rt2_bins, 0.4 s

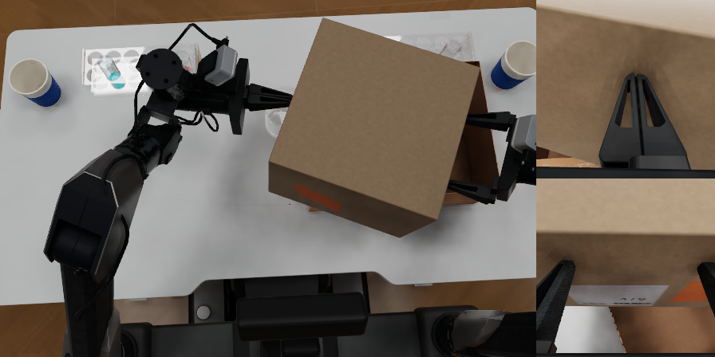R 277 -254 297, 35 84 -41, 92 -39 0, 95. L 370 -9 289, -16 -99 3, -98 16 8, 0. Camera 81 32 958, 25 -1 -97, -5 -100 0

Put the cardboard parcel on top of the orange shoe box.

0 127 122 128 126 128 126 0 135 136 129 128 128 132 255
